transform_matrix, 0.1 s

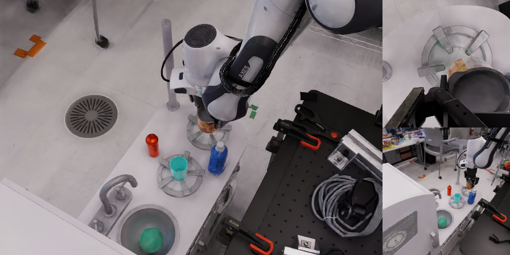R 563 -157 95, -5 -10 -99, -95 30 2, 65. Camera 270 412 1059, 28 -45 -85, -85 -53 0
matrix: -0.294 -0.954 -0.055 0.563 -0.950 0.298 -0.096 -0.157 0.108 0.024 -0.994 0.095; gripper: 0.065

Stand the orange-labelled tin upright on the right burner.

matrix: -0.290 -0.957 -0.023 0.569 -0.953 0.291 -0.082 -0.162 0.086 -0.002 -0.996 0.077; gripper: 0.026
